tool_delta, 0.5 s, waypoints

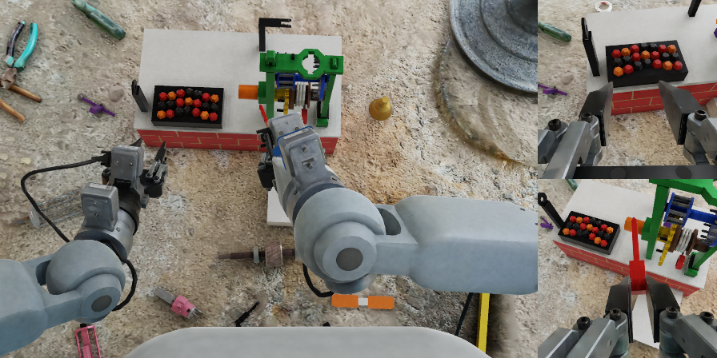R 9 850 285, -22 77 60, 94 0 34, 12. L -194 952 314, 13 58 80, 99 -2 -15, 39. Camera 1201, 0 97 26, 100 0 0

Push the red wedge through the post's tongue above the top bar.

R521499511472500534488 L500500500500500500501
